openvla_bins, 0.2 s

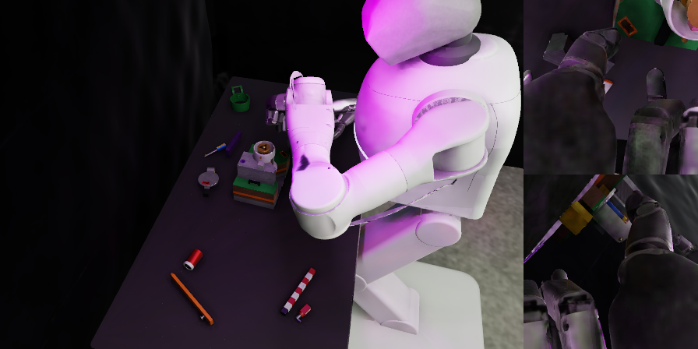R 210 -144 1399, -54 84 -10, 78 45 -44, 81, tips -61 -47 202, -60 -144 201, -28 -77 98, -6 -78 91, 12 -85 82. L 65 -119 1215, -12 73 67, -64 -57 51, 38, tips -50 73 197, -48 120 197, -26 79 99, -6 81 93, 13 87 83. Camera 994, 0 -69 -72

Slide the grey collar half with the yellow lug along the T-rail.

128 128 129 128 129 128 222 128 128 128 128 128 128 128 128 128 128 128 128 128 128 128 128 128 128 128 128 128 106 128 128 128 128 128 128 128 128 128 128 128 128 128 128 128
